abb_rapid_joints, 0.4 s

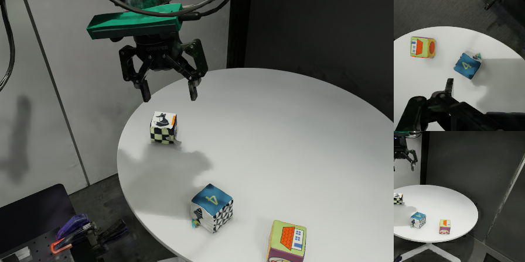R joints 7 -25 1 -140 -14 115 -27, 416 11 405, 4 -23 -97, -68 71 -20, 88. Camera 192 -423 747, 41 64 -65, 84 -54 0
MoveAbsJ [7.4,-25.4,1.4,-139.6,-14.0,114.6,-27.0], vmax, fine, tool0;
g_MoveTo 88.2;

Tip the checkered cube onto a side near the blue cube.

MoveAbsJ [9.8,-18.1,8.4,-139.2,-21.8,118.3,-25.1], vmax, fine, tool0;
